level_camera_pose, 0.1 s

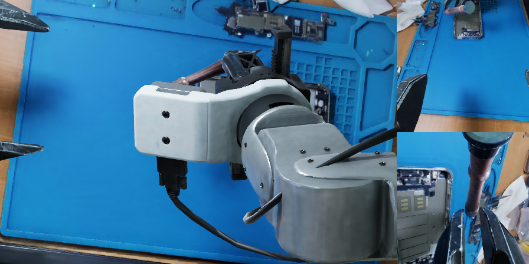R 108 659 100, -9 86 50, -5 -51 86, 11. L -47 625 79, 88 48 -6, -6 -1 -100, 81. Camera 708, 12 99 7, 99 -12 0
R527665275491586550495449586011 L488656270588548494494499400081

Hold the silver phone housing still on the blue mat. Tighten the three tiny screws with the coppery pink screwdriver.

R525665277495587549478451584000 L488656270588548494494499400082
